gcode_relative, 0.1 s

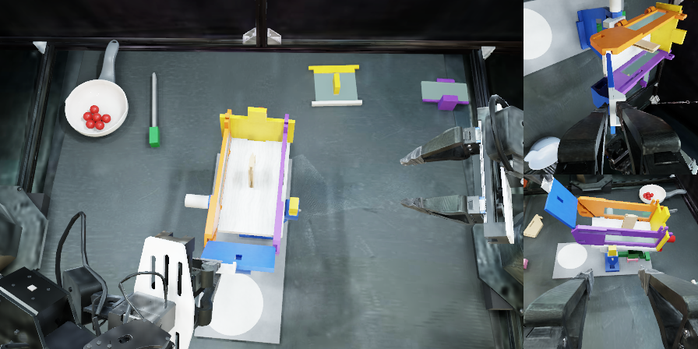R 28 -191 305, 7 88 -48, 100 -8 0, 45. L -79 43 277, 54 -29 -79, 81 -6 58, 6. Camera -173 -23 868, 35 2 -94, 2 -100 -1

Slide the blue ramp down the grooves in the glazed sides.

T1 G91 G1 X0.0 Y0.0 Z0.0 A0.0 B0.0 C0.0 S45.1
T2 G91 G1 X1.6 Y-0.3 Z-1.4 A0.0 B0.0 C0.0 S0.0
